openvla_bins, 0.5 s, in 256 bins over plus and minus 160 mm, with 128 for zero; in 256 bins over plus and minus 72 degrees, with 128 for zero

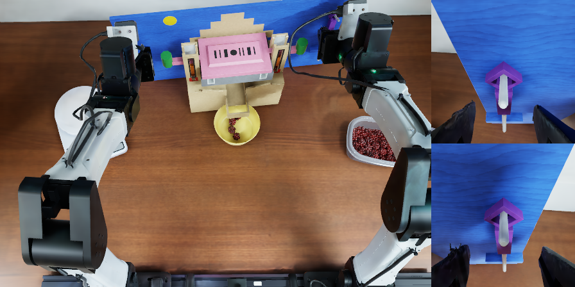R 279 -262 847, -7 -63 78, 100 -9 2, 55. L -194 -214 832, -9 -64 76, 99 -11 3, 55. Camera 895, -1 -35 -94

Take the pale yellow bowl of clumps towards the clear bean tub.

130 171 109 126 128 129 161 132 169 107 128 128 128 148
